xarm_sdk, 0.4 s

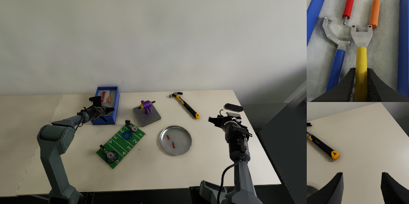R 288 -420 265, 71 -28 -65, -37 -93 -1, 47. L 503 247 92, 64 3 -76, 14 -99 8, 12. Camera -111 -55 895, 64 -2 -77, -4 -100 0
right.set_servo_cartesian([288.3, -419.7, 265.3, -179.5, -49.4, -22.0])
right.set_gripper_position(400)
left.set_servo_cartesian([503.1, 246.5, 92.5, 174.3, -39.8, 11.6])
left.set_gripper_position(104)

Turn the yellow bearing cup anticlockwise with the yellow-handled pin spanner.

right.set_servo_cartesian([288.3, -419.8, 265.4, -179.5, -49.4, -22.1])
right.set_gripper_position(396)
left.set_servo_cartesian([498.2, 228.8, 80.5, 180.4, -39.3, 0.5])
left.set_gripper_position(0)
